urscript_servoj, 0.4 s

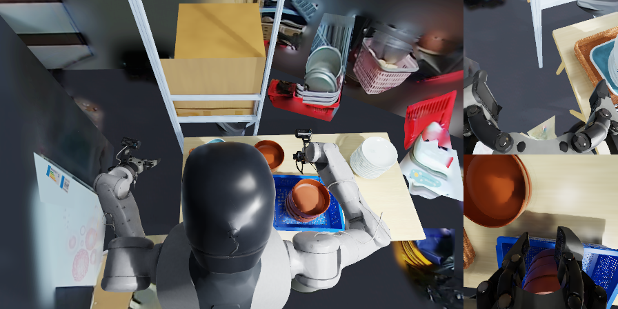R joints -56 -31 63 -99 -25 22 73, 464 -361 179, 37 9 -93, 1 -100 -9, 36. L joints 83 -85 -116 -118 61 -34 -70, 457 339 253, 78 -23 -58, -28 -96 -1, 121. Camera -43 -7 1246, 45 -3 -89, -3 -100 2
servoj([-0.9734, -0.5441, 1.0939, -1.7231, -0.4450, 0.3871, 1.2658]) # right
rq_move(180) # right
servoj([1.4423, -1.4765, -2.0277, -2.0528, 1.0618, -0.5971, -1.2250]) # left
rq_move(0) # left

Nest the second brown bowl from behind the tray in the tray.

servoj([-0.7614, -0.7976, 0.9167, -1.4322, -0.5570, 0.3470, 1.2198]) # right
rq_move(178) # right
